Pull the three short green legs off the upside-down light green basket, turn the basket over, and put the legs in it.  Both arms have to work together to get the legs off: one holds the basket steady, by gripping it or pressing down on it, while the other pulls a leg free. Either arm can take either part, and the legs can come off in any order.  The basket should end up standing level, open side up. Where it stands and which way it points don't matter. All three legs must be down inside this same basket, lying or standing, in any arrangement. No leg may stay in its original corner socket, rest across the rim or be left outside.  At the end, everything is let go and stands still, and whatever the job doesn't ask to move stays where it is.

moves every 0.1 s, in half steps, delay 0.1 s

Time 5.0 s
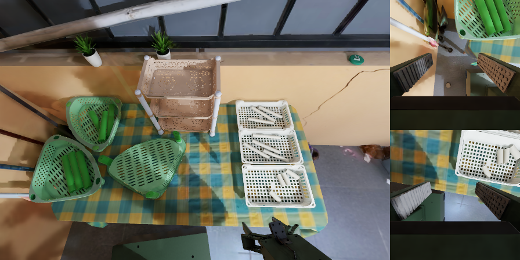C565 R542646239495596527599501515086e556632192 L326641238497595531600501508087e326626180 E500547

B519500504
B519500504
B519500504
B519500505
B519500505
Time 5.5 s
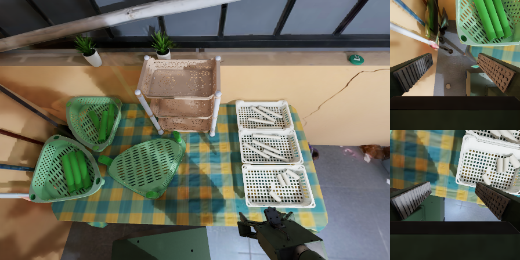C565 R541646246494596527599501516086e555632199 L325641243496595531600501509087e325626185 E500547

B519500505
B519500505
B520500505
B520500504
B520500504
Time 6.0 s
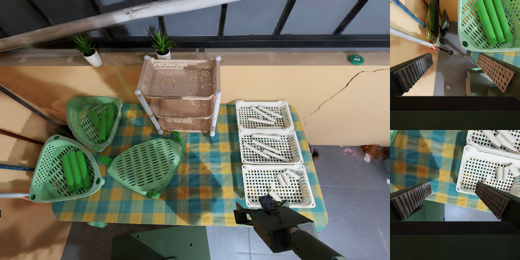C565 R539646254494596527599501517086e553632207 L323641247496595531599501510087e324626190 E500547

B520500504
B519500505
B519500505
B514501504
B509501502
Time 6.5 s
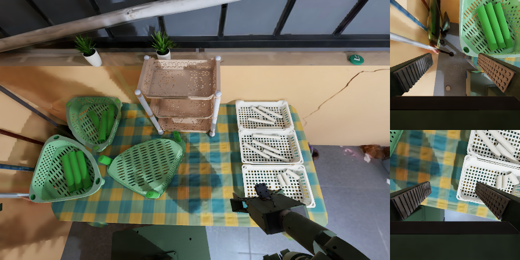C565 R537646261494596526598501518086e552632213 L321641252496595531599501511087e323626194 E500547

hold
hold
hold
hold
R495500503500500500460 L512500504500502500460
R491500507502498500460 L523500507502506500460
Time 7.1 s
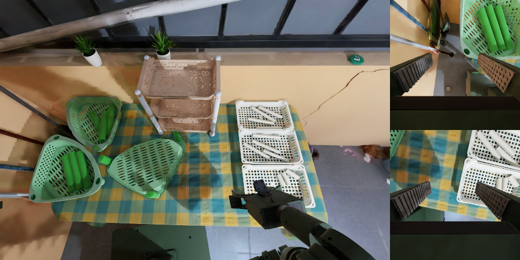C565 R537646262494596526598501518077e553632215 L322641253496595531599501511079e324626196 E500547

R482500514504496503469e531496496 L550500517504514499468
R475500519506494503489e541494498 L573502527505518497488
R470500526508490501506 L589502531505522497506
R461500535510490503500 L600502535507526497505
R454500540512488504500 L602500535507526497500
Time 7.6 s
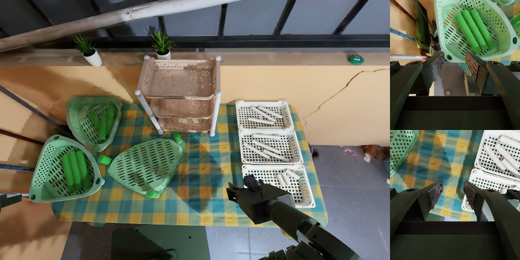C565 R528645269489594533597503525044e557631215 L343642261504593536600499492045e330627198 E500547

R448500541512486504500e524494501 L602502535507526497500
R448500541511488506500e528492504 L604502535507526497500
R451500544512488504500 L602500535507526497500
R449502543512488504500 L602500535507526495500
R447500543512488504500 L602500535507526495500
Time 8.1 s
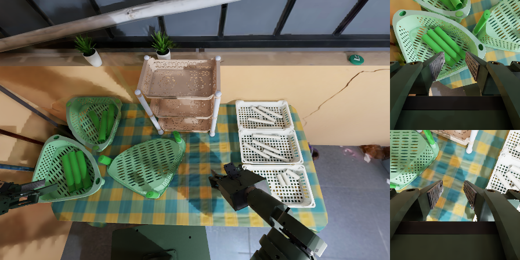C565 R513645281479588542593504537044e561630215 L371642271517590539594496467045e338626201 E500547

R448500541512486504500e529486512 L602500535507526497500
R445500543511486506500e536482513 L602500535507526497500
R454502542512488504500 L602500535507526497500
R450500541512488504500 L602500535507526497500
R447500543512488504500e520484517 L602500535508526497500
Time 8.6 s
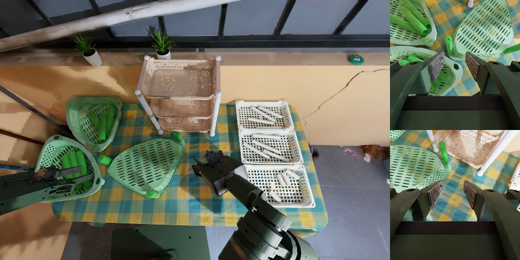C565 R498645293470582549587503549044e565628218 L400642281530587539583496444045e345622206 E500547

R447500543512486504500e529478522 L602500535508526497500
R458502538510488503500 L602508535507526497500
R458500536510490503500 L602514537507524497500
R463500531510492503500e521478519 L596522534507520497500
R468500526508492503500e533472525 L587530529504518499500
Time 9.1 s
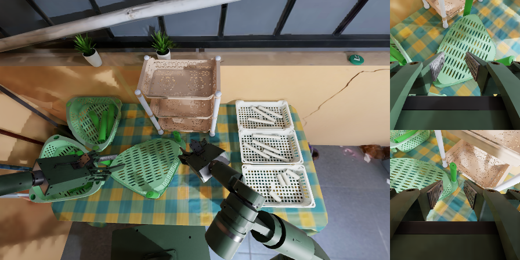C565 R484644303460575553581502559044e567624222 L428646291542583537567499426045e353617211 E500547

R481502521506494501500 L572526522502516498500
R484500516504496501500 L556520518502512498500
R488500510e518478519 L536514513502508500500
R491500507502498500500e527474520 L521508507502504500500
R501500504 L510502503
